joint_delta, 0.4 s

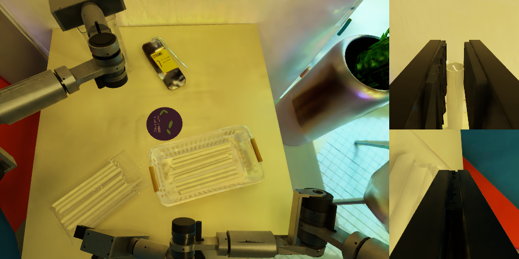R joints 134 -112 -145 -68 11 27 -70, 162 233 65, 24 88 -41, 11 40 91, 0. L joints 9 94 -19 -35 -4 73 -99, 745 176 306, 90 32 -31, 35 -94 4, 11. Camera 190 -35 750, 32 -8 -94, -9 -99 5

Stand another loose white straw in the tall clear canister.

R504499503498506516499500 L544530529534521478447498
